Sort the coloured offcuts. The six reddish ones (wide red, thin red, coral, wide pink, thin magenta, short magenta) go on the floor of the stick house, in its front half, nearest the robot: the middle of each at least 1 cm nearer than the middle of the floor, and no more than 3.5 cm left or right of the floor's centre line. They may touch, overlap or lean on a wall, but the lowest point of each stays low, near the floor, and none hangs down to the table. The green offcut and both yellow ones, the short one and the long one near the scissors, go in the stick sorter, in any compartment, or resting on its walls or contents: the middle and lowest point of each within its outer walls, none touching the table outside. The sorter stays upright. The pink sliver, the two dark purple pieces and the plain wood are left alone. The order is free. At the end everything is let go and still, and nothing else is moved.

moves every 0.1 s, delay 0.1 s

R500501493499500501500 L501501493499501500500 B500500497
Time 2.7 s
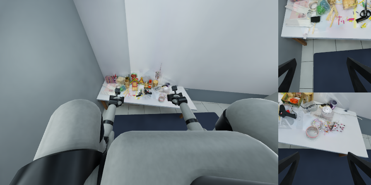C547 R590655384516563576597476499089e577604266 L445661381486567572598520501089e457605264

R500501487498499501500 L501499488499501499500
R500504475496499502500 L501502476496502499500
R500507466494498503500 L502504468495503498500
R499510456493497504500 L502505459494504498500
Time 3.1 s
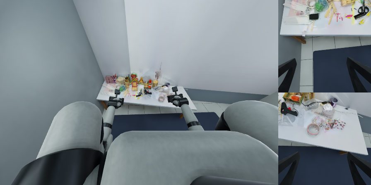C547 R588655378514566574597478501089e578606260 L446661374488570571598519498089e455606259

R502510450492498503500 L502506451492505497500
R500511446491498504500 L500507448491505497500
R498511446490497505500 L500506449492505498500
R499510446491497504500 L502505449492505497500
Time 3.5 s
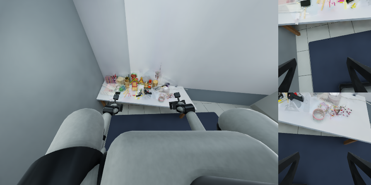C547 R588658358508574567598484506089e582608245 L447662356496577564598514489089e450607244

R499510447491497504500e504498460 L502506448492505497500
R497511446491497504500 L502506449492505498500
R498509446491497504500 L504506448492505497500
R497509446491497505500 L503505449492505497500
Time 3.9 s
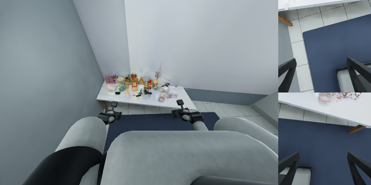C547 R587661337501581558599490512089e584607229 L448664335503583555598509481089e445605229

R498510446491497504500 L503505448491506497500
R496509453492497504500 L504505455492505498500
R497507460493497503500 L504504462494504498500
R498504471495498503500 L504502473496503498500
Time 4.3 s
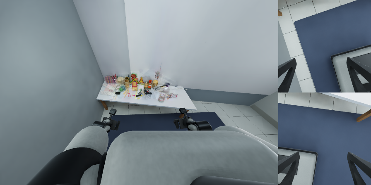C547 R586664318495587549599497516089e585603215 L449666316510589545596503474089e442600216

R498503478496499502500 L501501480497502499500
R499502489e508493494 L502499490
R500500497e508495499 L500498498
R504499501 L501498501
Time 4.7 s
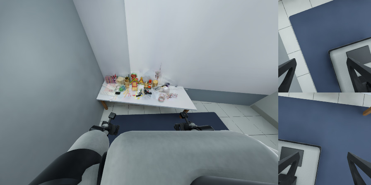C547 R584665310491589544598501518089e586600210 L450667309512590542596500471089e441597211

R504499502 L501498501
R504499502 L501498501
R504499502 L501498501e495498502
R503499502 L500498501e495498502
R502500501 L497498502
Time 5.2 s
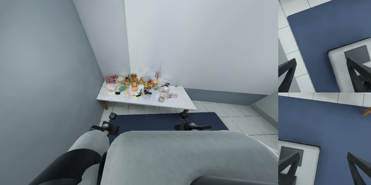C547 R585665310491589544598501518089e587600210 L451667309514590541596499471089e441597211

L498499502
hold
hold
hold
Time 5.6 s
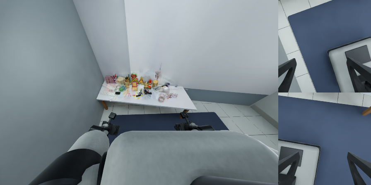C547 R585665310492589544598500518089e587600210 L450667309513590541596499471089e440597211

hold
hold
B505500500
B510499500
B515498500
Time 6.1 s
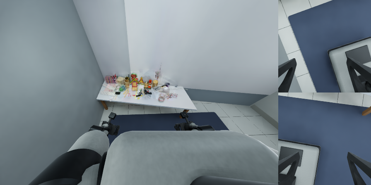C547 R585665310492589544598500518089e587600211 L450667309513590541596500471089e440597212

B518497500
B518497500
B518497500
B518497500
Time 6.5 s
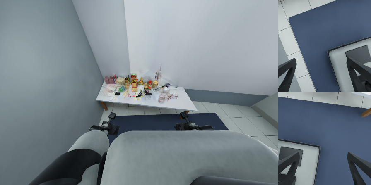C546 R583663311492589544599500517089e584598212 L448665312513590541595499470089e437595214

B519496500
B519496500
B519496500
B519496500
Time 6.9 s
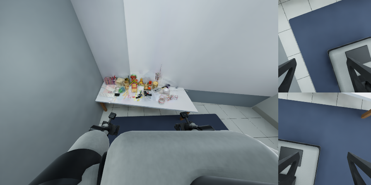C546 R584663311492589544599500517089e585597211 L450665311513590541596499470089e439595213

B518496500
B518496500
B518496500
B518497500
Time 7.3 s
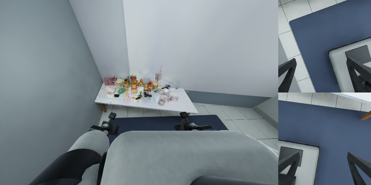C545 R584663313492589544598500517089e586597213 L449665312513590541596499471089e439595214

B519497500
B519497500
B519496500
B519496500
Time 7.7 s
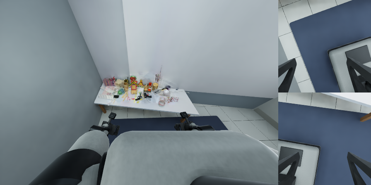C545 R583662313492589544598500517089e585596214 L448664313513590541596499471089e438594215

B518496500
B518496500
B518496500
B519496500
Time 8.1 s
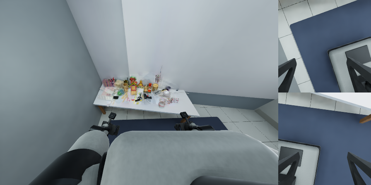C546 R581662311492589544599500517089e582597211 L447664312513590541595499470089e436594214

B519496500
B519496500
B519497500
B518497500
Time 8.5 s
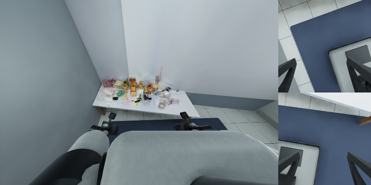C547 R585669312492589544599500517089e586603213 L450671312513590541596499471089e440601214

B518497500
B518496500
B518496500
B519496500
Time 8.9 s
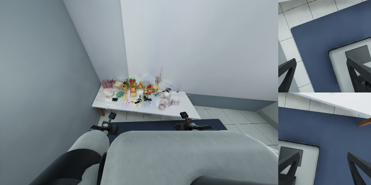C546 R584663314492589544598500518089e586598214 L449665313513590541596499471089e440595215

B519496500
B519496500
B519496500
B518497500
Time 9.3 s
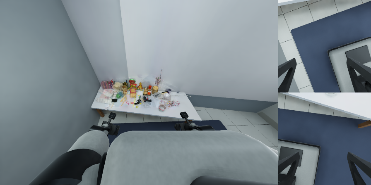C546 R583664308492589544599500516089e583599208 L448666309513590541595499470089e437596211

B518497500
B518497500
B518496500
B519496500
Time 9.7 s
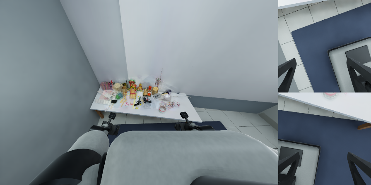C546 R585663312492589544598500518089e587597212 L450665311513590541596499471089e440595213

B519496500
B519496500
B519496500
B518496500
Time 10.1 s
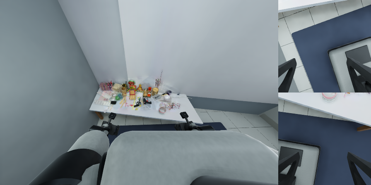C546 R585664312492589544599500517089e586599212 L451666312513590541596499471089e440596214

B518496500
B518497500
B518497500
B519497500
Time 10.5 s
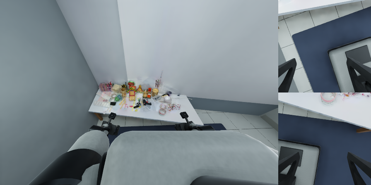C546 R584663310492589544598500518089e586597211 L449665310513590541596499471089e440595212

B519496500
B519496500
B519496500
B518496500
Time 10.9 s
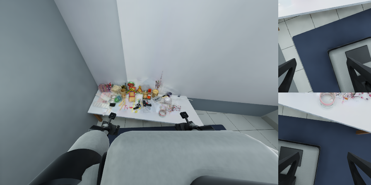C546 R589662313492589544598500518089e591596214 L454664313513590541596499471089e444594215

B518496500
B518496500
B519496500
B519497500
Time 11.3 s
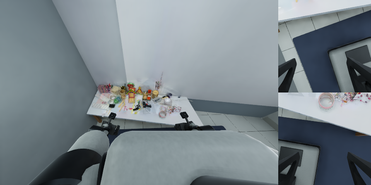C547 R584663310491589544598500519089e586598211 L449665308513590541596499472089e440595210

B519497500
B519497500
B518496500
B518496500
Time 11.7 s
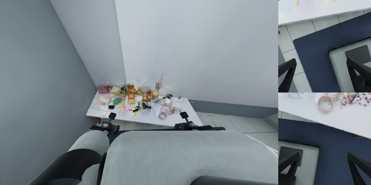C546 R584662312492589544598500518089e586597212 L450664311513590541596499471089e440594213

B518496500
B518496500
B519496500
B519496500
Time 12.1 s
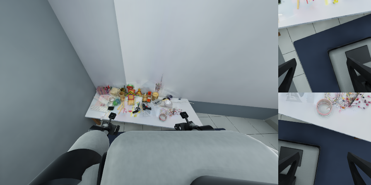C546 R584666311492589544599500517089e585600212 L449667311513590541596499471089e438597214

B519496500
B519497500
B518497500
B518497500
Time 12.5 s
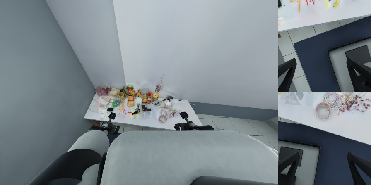C546 R589664314492589544599500517089e590598215 L454666315513590541595499470089e443596217

B518496500
B518496500
B519496500
B519496500
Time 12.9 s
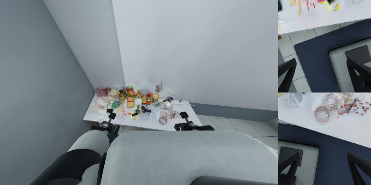C547 R581665310492589544598500517089e583600210 L447667309513590541596499471089e437597211

B519496500
B519496500
B518496500
B518497500
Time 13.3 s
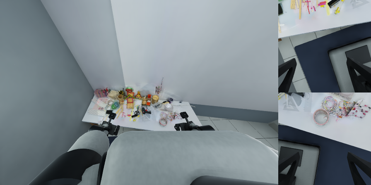C546 R583664312492589544599500517089e584599212 L449666312513590541596499471089e438596214

B518497500
B518497500
B519496500
B519496500
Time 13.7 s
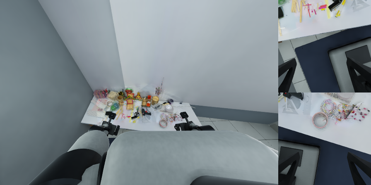C546 R583665311492589544598500518089e585599212 L449667310513590541596499471089e439597212

B519496500
B519496500
B518496500
B518496500
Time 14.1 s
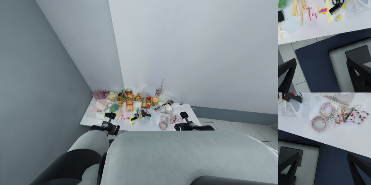C546 R581663310492589544599500516089e582597210 L446664310513590541595499470089e435594213

B518497500
B518497500
B519497500
B519496500
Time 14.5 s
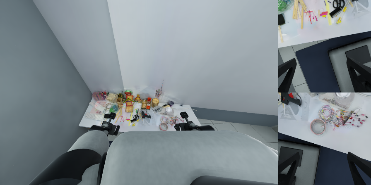C546 R584663311492589544598500517089e586598212 L449665311513590541596499471089e439595213

B519496500
B519496500
B518496500
B518496500
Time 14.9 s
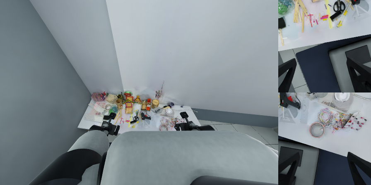C546 R582661311492589544599500517089e583596211 L447663311513590541596499471089e437593213

B518496500
B519496500
B519497500
B519497500
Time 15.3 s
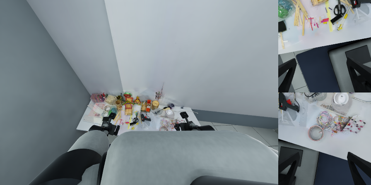C546 R584664312492589544598500518089e585598213 L449665311513590541596499471089e439595213

B518497500
B518496500
B518496500
B519496500
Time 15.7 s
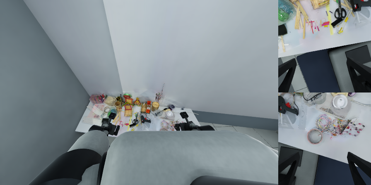C546 R586663309492589544598500518089e588598209 L451665308513590541596499472089e442595210

B519496500
B519496500
B519496500
B518496500
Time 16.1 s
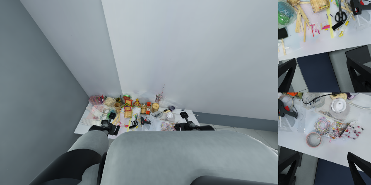C546 R585665311491589544598500519089e588599211 L450667308512590542596499473089e442597210

B518497500
B518497500
B519497500
B519496500
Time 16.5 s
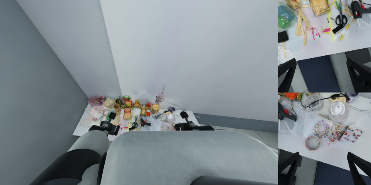C547 R586666313492589544598500518089e588601213 L451668311513590541596499471089e442598213

B519496500
B519496500
B518496500
B518496500
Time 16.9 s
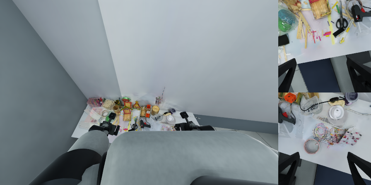C547 R584663311492589544598500517089e586598211 L450665310513590541596499471089e439595212

B518496500
B519496500
B519497500
B519497500
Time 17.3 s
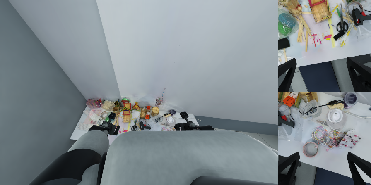C546 R583663314492589544598500518089e585598214 L448665313513590541596499471089e439595215

B519497500
B518496500
B518496500
B518496500
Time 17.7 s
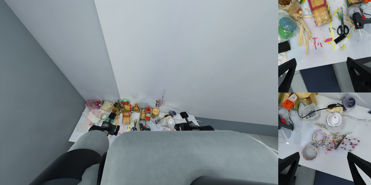C546 R584665312492589544598500518089e586600212 L449667311513590541596499471089e439597213

B518496500
B519496500
B519496500
B519496500
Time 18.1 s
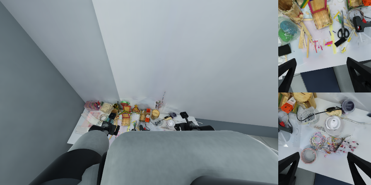C546 R582663312492589544598500517089e584598212 L447665311513590541596499471089e437595213

B519497500
B518497500
B518497500
B518496500
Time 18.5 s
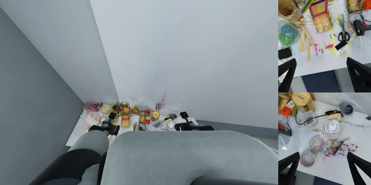C546 R585663314492589544599500517089e586597214 L451665314513590541596499470089e440595216

B519496500
B519496500
B519496500
B519496500
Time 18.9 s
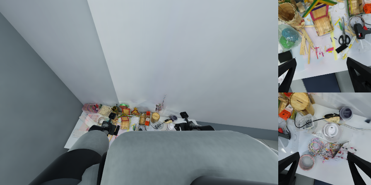C546 R584663312492589544599500517089e586597212 L450664312513590541596499471089e439594214

B518496500
B518496500
B518497500
B513497500
